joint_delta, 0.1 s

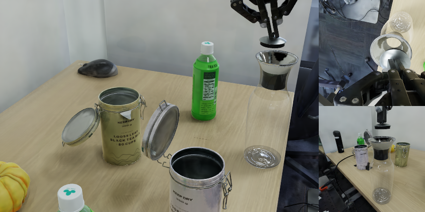R joints -18 -25 -4 -133 -20 98 64, 314 -221 306, -27 -22 -94, 95 11 -30, 6. Camera 293 533 542, 27 -83 -48, -95 -31 0

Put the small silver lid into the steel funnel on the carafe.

R496477491484487509480494
